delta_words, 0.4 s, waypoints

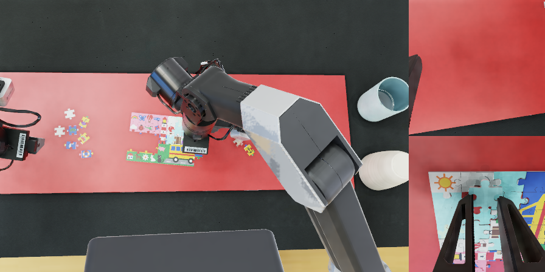R 51 826 170, 1 100 0, -8 0 -100, 19. L -281 769 146, 5 96 27, 99 -1 -16, 95. Camera 852, 8 98 19, 100 -8 0

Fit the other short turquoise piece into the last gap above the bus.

R left 8 down 5 away 6 tipaway 0 close 2 L right 0 tipaway 0
